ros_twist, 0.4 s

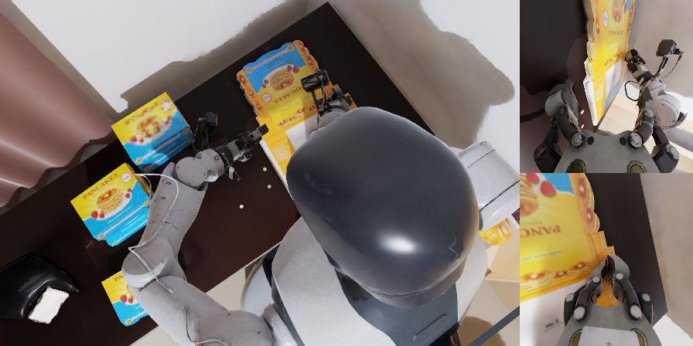R 367 -298 26, 50 -49 -71, -29 -87 40, 0. L 387 -47 61, 4 -89 -46, -4 -46 89, 104. Camera 110 139 1423, 14 -10 -99, -57 -82 0

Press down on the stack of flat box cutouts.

right_twist: {linear: {x: 0.000, y: 0.000, z: 0.000}, angular: {x: 0.00, y: 0.00, z: 0.00}}
right_gripper: {position: 0.000}
left_twist: {linear: {x: 0.000, y: 0.000, z: -0.015}, angular: {x: 0.00, y: 0.00, z: 0.00}}
left_gripper: {position: 0.103}
